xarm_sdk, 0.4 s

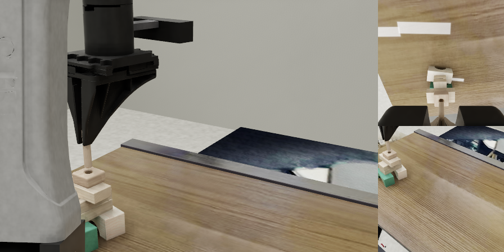R 258 157 132, -2 -1 -100, -20 -98 1, 6. Camera -187 -228 337, 83 46 -32, 48 -87 0
arm.set_servo_cartesian([257.8, 157.0, 132.3, 179.4, 1.1, -11.5])
arm.set_gripper_position(71)

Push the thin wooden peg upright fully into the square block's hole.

arm.set_servo_cartesian([257.8, 156.5, 129.2, 179.4, 1.1, -11.5])
arm.set_gripper_position(0)
